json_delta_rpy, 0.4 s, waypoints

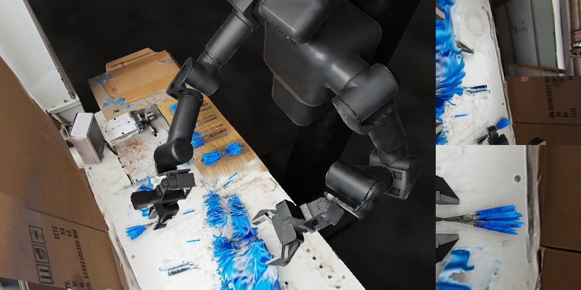R 547 36 20, 48 -3 -88, -6 -100 0, 36. L 359 323 215, 80 -21 -57, -27 -96 -1, 107. Camera 611 545 1124, -30 -50 -82, -86 51 0

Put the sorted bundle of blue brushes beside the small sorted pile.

{"right": {"position": {"x": -0.9, "y": 1.0, "z": -1.3}, "rotation": {"roll": 0.0, "pitch": 0.0, "yaw": 0.6}, "grip": 0.48}}
